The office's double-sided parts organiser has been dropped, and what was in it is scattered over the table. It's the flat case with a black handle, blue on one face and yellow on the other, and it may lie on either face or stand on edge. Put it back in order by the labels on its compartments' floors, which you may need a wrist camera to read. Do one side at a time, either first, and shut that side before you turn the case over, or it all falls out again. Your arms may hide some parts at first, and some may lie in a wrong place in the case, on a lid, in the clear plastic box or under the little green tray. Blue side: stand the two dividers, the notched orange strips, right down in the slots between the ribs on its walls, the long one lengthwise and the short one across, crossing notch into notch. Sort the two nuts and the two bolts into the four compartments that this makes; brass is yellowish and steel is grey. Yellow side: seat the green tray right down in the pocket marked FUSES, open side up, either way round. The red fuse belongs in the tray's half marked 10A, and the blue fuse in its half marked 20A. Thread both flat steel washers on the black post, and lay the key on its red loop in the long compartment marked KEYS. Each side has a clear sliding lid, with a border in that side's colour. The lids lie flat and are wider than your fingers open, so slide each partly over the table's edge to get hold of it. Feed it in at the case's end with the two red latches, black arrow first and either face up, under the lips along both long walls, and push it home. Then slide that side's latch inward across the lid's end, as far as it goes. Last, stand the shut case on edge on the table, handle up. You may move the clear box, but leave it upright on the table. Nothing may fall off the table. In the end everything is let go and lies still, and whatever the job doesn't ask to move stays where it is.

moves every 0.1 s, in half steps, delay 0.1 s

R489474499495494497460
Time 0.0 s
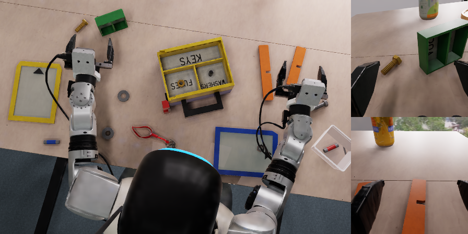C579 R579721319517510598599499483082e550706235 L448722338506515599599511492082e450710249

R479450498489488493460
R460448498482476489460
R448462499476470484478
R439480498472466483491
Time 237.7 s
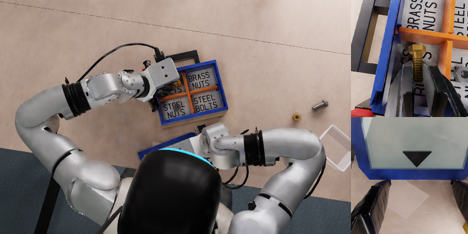C579 R519733267495600496465502594067e558672261 L499721306562575523537499407010e435676277

R479496498501494502500
R487496500
R496474501
R501454504
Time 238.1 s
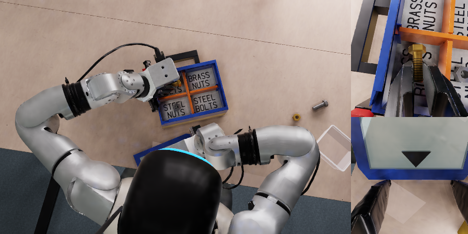C579 R517733267495600496463502593067e556672263 L499721306562575523537499407010e435676277

R502436506
R503434503
R498456501
R496478499
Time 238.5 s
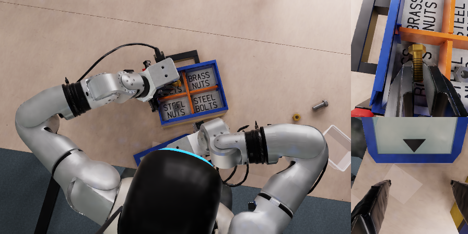C579 R518724268495600496463502593067e557666262 L499721306562575523537499407010e435676277

R494492500
R494494502
R494494502
R494496502
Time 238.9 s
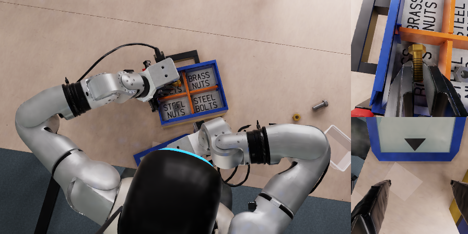C579 R518723268494600496463502593067e558665262 L499721306562575523537499407010e435676277

R496496501
hold
hold
hold
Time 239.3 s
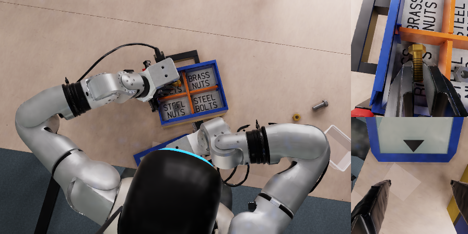C579 R517722268494600496462501592067e558664262 L499721306562575523537499407010e435676277

hold
R528500508503494497469 L500500500500500500514
R553498517506488494469 L500500500500500500508
R573498522507482489481 L499472498499500498505
R573500520507478489500 L499444498501500496500
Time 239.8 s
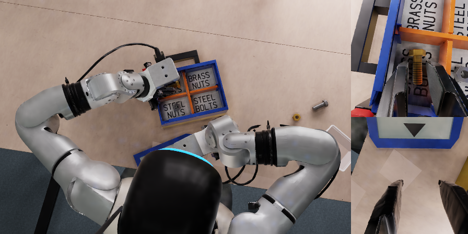C579 R523721270496600498460500591039e562661259 L499721306562575523537499407018e434675277

R573502520507478488500 L495436491498502480500
R576502523509478487500 L493448485496502466500
R576502523508476485500 L494462481494504454500
R578500522508478485500 L503462482497506449500
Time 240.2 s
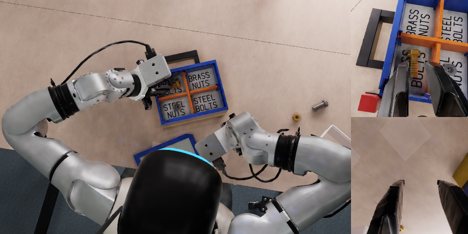C579 R535721274502600503449498586037e568656251 L497714304569569522537492407017e430671273

R578498522508478485500 L502466487499506448500
R580498524508478485500 L499470490501504449500
R580498524508478485500 L493474490502502451500
R580498524510478484500 L490478488500502452500
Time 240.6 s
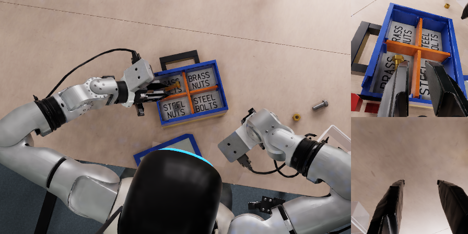C579 R548720278509599509438498579037e572653244 L497710300587546518531477408017e425671267

R580498524510478484500 L489478485498500452500
R582498523510478484500 L487482479496500453500
R582498523508478485500 L485484465489496457500e489528464
R584498523509480487500 L485486457483492459500e488524460
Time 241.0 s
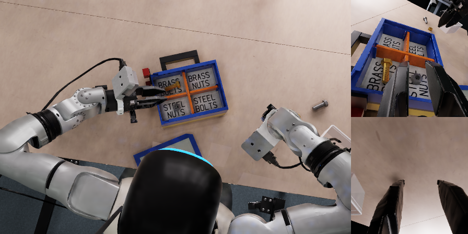C579 R560719282514597517428498569037e573652239 L495708296596522517523467409017e423674262

R584500523509480487500 L483488444476488470500
R586500522511482486500 L485486436472486477500
R560502511505488490500 L484492426464486484500
R535502500500496494500 L486492425462484486500
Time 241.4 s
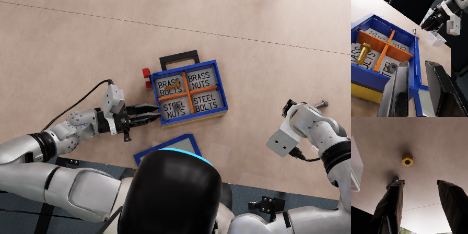C579 R573719287518595526420499560037e574652237 L491708286597509522524449417017e421674254

R515504493 L485496423462484486500
R511504495 L484500419461482487500
R511504497 L483506422460482485500
R511504497 L483510417458484486500
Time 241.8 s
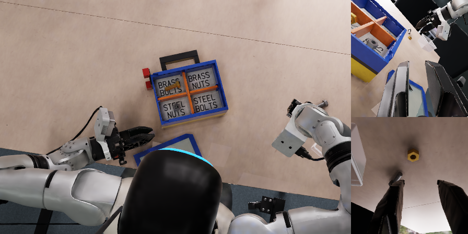C579 R575719287519595526419500558037e574652237 L488708274595508532528431434017e419670249

R509504495 L484518419459486481500
R503502497 L481524418457486482500
L479536425456486480500
L476546428452486481500
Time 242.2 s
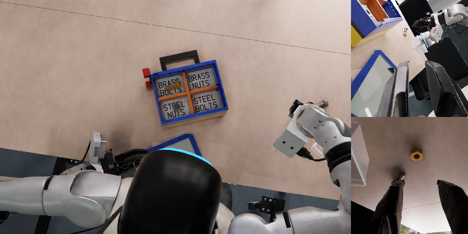C579 R576719287519595526419500559037e574652237 L485710263592505539525416451017e419672241

L478554434454484478500
L477560432451486477500e516534441
L479562437455486476500
L481558443458490479500
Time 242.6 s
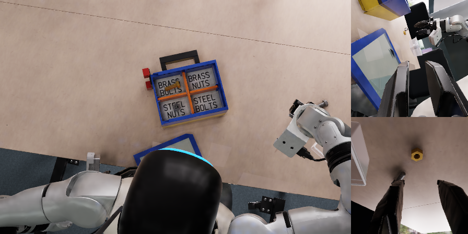C579 R576719287519595526419500559037e574652237 L481718255588501548516405472017e421678233

L484550453466492483500
L490530461474496489500
L493526462476498490500
L495522464478498490500
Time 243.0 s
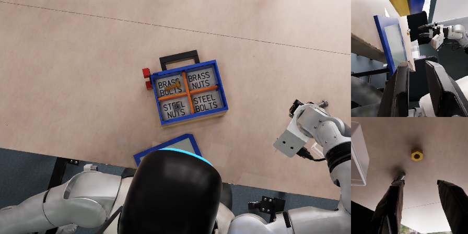C579 R576719287519595526419500559037e574652237 L479726252585499552509402484017e424683228

L495524462478496490500e516510470
L497520461479498492500e515506468
L496518466481498493500
L498514467483502493500
